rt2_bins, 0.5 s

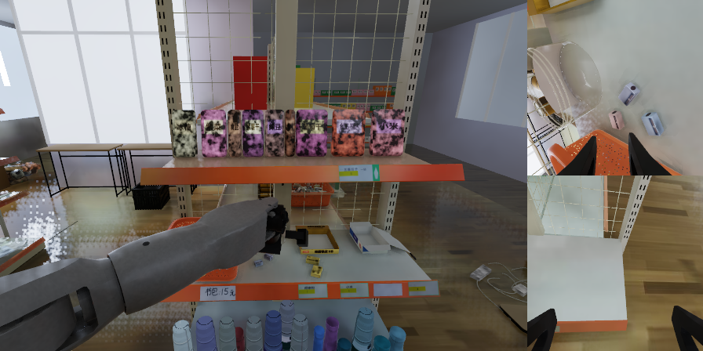R 607 -294 -440, 80 -10 -59, -1 -99 15, 89. L 812 45 83, 66 0 -76, -75 11 -65, 25. Base. Camera 142 61 517, 95 0 -31, 0 -100 0

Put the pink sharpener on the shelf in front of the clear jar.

0 128 128 128 128 128 128 2 129 128 129 128 127 128 185 128 128 128
